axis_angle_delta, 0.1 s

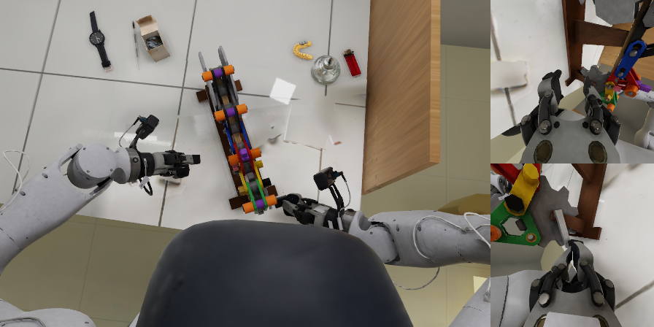R 292 -73 79, 26 89 -39, 44 -46 -77, 0. L 366 172 99, 27 -73 -63, 23 -58 78, 39. Camera 177 14 1030, 21 2 -98, 11 -99 0

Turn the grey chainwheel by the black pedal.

right position: 0.8 0.1 -1.3; rotation: -0.27 -0.89 0.38 14.5
left position: 0.0 0.0 0.0; gripper: 4.0
